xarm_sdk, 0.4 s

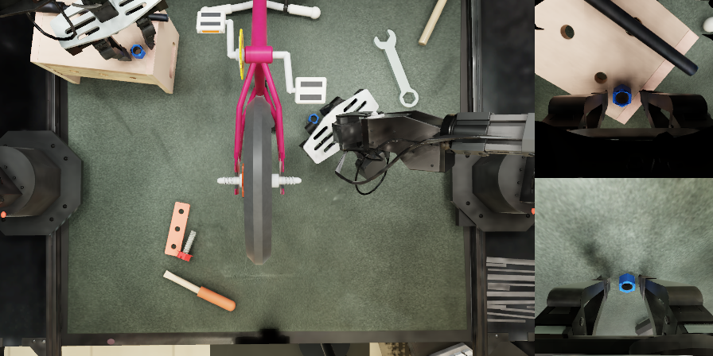R 123 -101 13, 25 22 -94, -68 73 -1, 31. L 215 213 142, -2 0 -100, 48 -88 -1, 31. Camera -4 5 704, 1 -1 -100, -1 -100 1
right.set_servo_cartesian([122.7, -100.9, 13.3, -179.4, 19.6, -137.0])
right.set_gripper_position(461)
left.set_servo_cartesian([215.3, 213.1, 142.3, -179.5, 0.8, 28.5])
left.set_gripper_position(458)

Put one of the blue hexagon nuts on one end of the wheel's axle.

right.set_servo_cartesian([122.3, -97.2, 15.0, -179.6, 19.7, -137.0])
right.set_gripper_position(126)
left.set_servo_cartesian([214.5, 214.4, 141.0, -179.3, 0.8, 28.5])
left.set_gripper_position(103)
